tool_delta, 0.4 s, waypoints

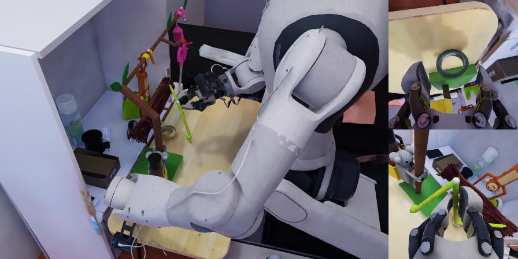R -49 720 873, -92 28 -27, -37 -43 83, 9. L -187 928 608, -10 91 41, -95 -22 24, 84. Camera 957, 0 69 73, 100 0 0

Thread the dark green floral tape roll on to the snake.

R500500500500500500491 L499499515500500500501
